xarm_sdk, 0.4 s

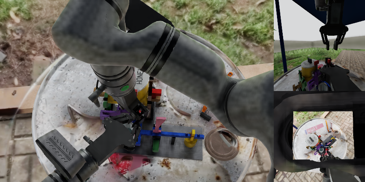R 318 57 258, 16 -9 -98, -67 -74 -4, 22. L 341 42 171, 74 -67 -8, -67 -74 -5, 9. Camera 12 29 846, 51 2 -86, 4 -100 0
right.set_servo_cartesian([317.7, 57.4, 258.3, -177.6, -10.2, -42.4])
right.set_gripper_position(289)
left.set_servo_cartesian([340.7, 42.2, 171.1, -149.8, -84.5, -72.3])
left.set_gripper_position(122)

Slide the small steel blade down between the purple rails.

right.set_servo_cartesian([332.9, 45.4, 231.9, -177.5, -9.2, -42.0])
right.set_gripper_position(311)
left.set_servo_cartesian([340.8, 42.2, 171.0, -149.3, -84.5, -72.8])
left.set_gripper_position(0)
